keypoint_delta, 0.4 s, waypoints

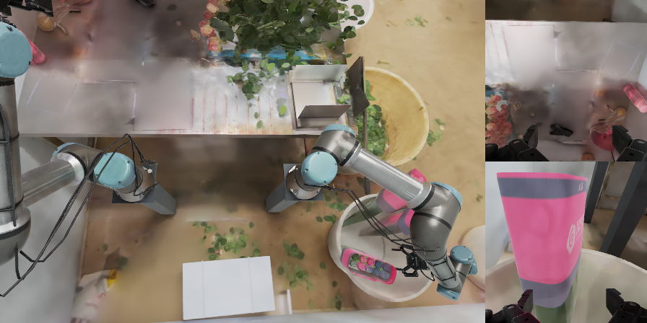R 852 1376 -68, -81 58 7, -2 -15 99, 88. L -464 533 527, -3 88 48, -100 -1 -5, 88. Camera 1097, 7 95 30, 100 -7 0

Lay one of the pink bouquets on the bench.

R490609500500484477481489477 L500499500
